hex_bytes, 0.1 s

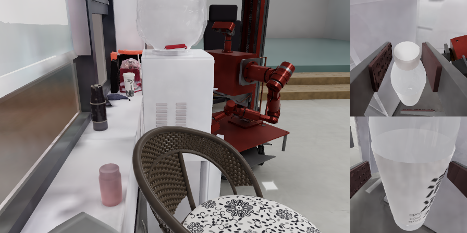R 45 715 1389, 38 33 -86, -84 -27 -47, 90. L 73 615 1401, -82 25 -51, -52 1 85, 34. Camera 969, 0 34 94, 100 0 0

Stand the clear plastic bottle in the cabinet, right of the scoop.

8398037528008008000D4800800800800800800E57
